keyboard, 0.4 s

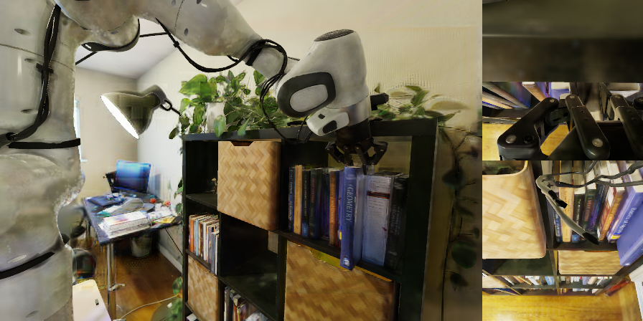R 321 55 525, 45 77 45, 71 0 -71, 29. Camera 653, 0 7 100, 100 -2 0

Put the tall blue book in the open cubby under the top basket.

> a7 r28 s7 x29
